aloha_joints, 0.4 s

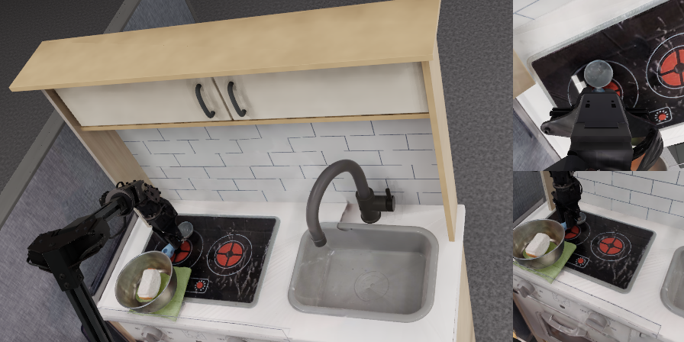R joints 21 25 9 1 53 40, 337 130 96, 2 0 -100, -35 -93 -1, 17. Camera -188 -513 957, 57 42 -70, 28 -91 -31
[0.362, 0.437, 0.166, 0.025, 0.929, 0.699, 0.33]

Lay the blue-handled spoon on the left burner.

[0.367, 0.446, 0.166, 0.025, 0.919, 0.715, 0.71]
